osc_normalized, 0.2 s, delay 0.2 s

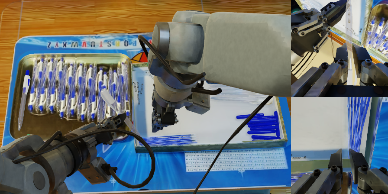R 542 -41 34, 0 18 -98, -100 -5 0, 12. L 526 25 109, 68 -50 -53, 10 79 -61, 9. Camera 88 -18 916, 51 0 -86, -1 -100 0

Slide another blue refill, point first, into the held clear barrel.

[-0.005, -0.001, -0.010, 0.000, 0.000, 0.000, 0.77, 0.000, 0.000, 0.000, 0.000, 0.000, 0.000, 1.00]
